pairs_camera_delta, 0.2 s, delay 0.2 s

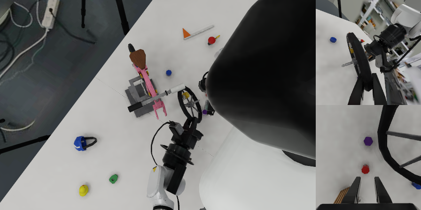R 228 -61 875, -4 23 97, -99 -17 0, 30. L 136 59 795, 36 -90 24, 67 8 -74, 16. Camera 928, 0 -16 -99

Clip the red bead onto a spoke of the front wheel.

R: position x=+5 y=+3 z=+6 rotation rx=+3.8 ry=+0.3 rz=-7.1 grip=-1 | L: position x=+0 y=+0 z=+0 rotation rx=+0.1 ry=+0.0 rz=+0.0 grip=-16
